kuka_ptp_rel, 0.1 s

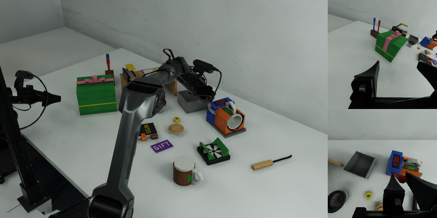R joints 22 128 -112 -32 45 44, 566 -141 130, 67 -11 -74, -8 -99 7, 32. L joints -1 1 0 0 27 -15, 171 293 119, 91 -3 -42, 7 -97 22, 100. Camera -274 -748 738, 60 59 -54, 70 -71 -1

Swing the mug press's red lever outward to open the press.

R: PTP_REL {A1 0.00, A2 0.12, A3 -0.34, A4 0.11, A5 0.34, A6 -0.26}
R: GRIP(27.0)
